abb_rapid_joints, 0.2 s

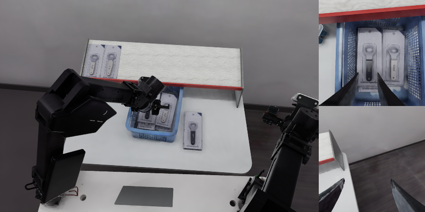R joints -32 46 23 -8 -8 -4, 258 -443 205, 78 -35 -52, -41 -91 -1, 88. L joints -43 114 71 -22 -19 -33, 353 34 79, 47 -5 -88, -11 -99 0, 35. Camera -215 -36 943, 55 2 -83, 5 -100 1
T_ROB_R: MoveAbsJ [-32.1,45.6,23.2,-7.9,-7.9,-3.5], vmax, fine, tool0;
T_ROB_R: g_MoveTo 88.0;
T_ROB_L: MoveAbsJ [-43.1,114.2,70.7,-21.7,-18.7,-33.4], vmax, fine, tool0;
T_ROB_L: g_MoveTo 34.8;

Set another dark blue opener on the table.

T_ROB_L: MoveAbsJ [-42.7,117.7,69.2,-16.7,-18.3,-32.7], vmax, fine, tool0;
T_ROB_L: g_MoveTo 35.9;
